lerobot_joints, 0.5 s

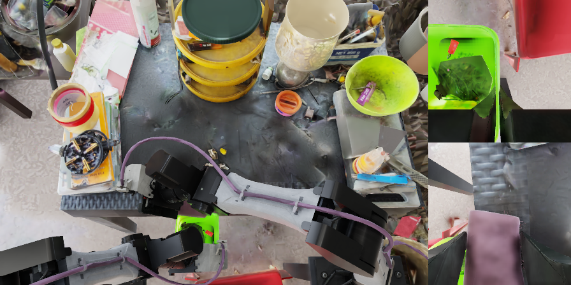R joints 65 122 83 -10 -15 -14, 183 177 33, 3 69 -73, 100 -7 -3, 62. L joints -72 83 11 14 12 13, 41 93 -56, -4 -55 -83, -100 0 5, 1. Camera 39 47 815, 35 -1 -94, -1 -100 1
{"right_j1.pos": 65.4, "right_j2.pos": 121.6, "right_j3.pos": 82.6, "right_j4.pos": -9.9, "right_j5.pos": -15.0, "right_j6.pos": -13.9, "right_grip.pos": 71, "left_j1.pos": -72.1, "left_j2.pos": 83.1, "left_j3.pos": 11.1, "left_j4.pos": 13.8, "left_j5.pos": 12.2, "left_j6.pos": 13.5, "left_grip.pos": 1}

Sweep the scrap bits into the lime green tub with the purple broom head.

{"right_j1.pos": 62.1, "right_j2.pos": 119.0, "right_j3.pos": 85.2, "right_j4.pos": -10.9, "right_j5.pos": -16.5, "right_j6.pos": -16.0, "right_grip.pos": 27, "left_j1.pos": -72.1, "left_j2.pos": 83.1, "left_j3.pos": 11.1, "left_j4.pos": 13.8, "left_j5.pos": 12.2, "left_j6.pos": 13.5, "left_grip.pos": 0}
